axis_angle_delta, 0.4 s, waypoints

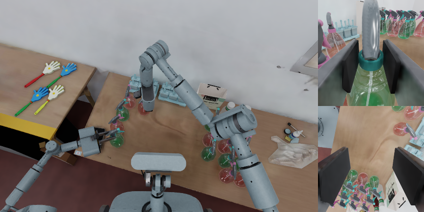R 500 55 479, 0 1 -100, 99 14 0, 55. L 450 261 166, 36 -92 -14, -93 -37 1, 29. Camera 74 8 1336, 44 0 -90, 3 -100 2

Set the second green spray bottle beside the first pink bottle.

right position: 0.0 -0.1 -0.2; rotation: -0.78 0.30 -0.55 0.2; gripper: 5.6
left position: -0.9 3.2 -2.5; rotation: 0.51 0.02 0.86 3.4; gripper: 0.0
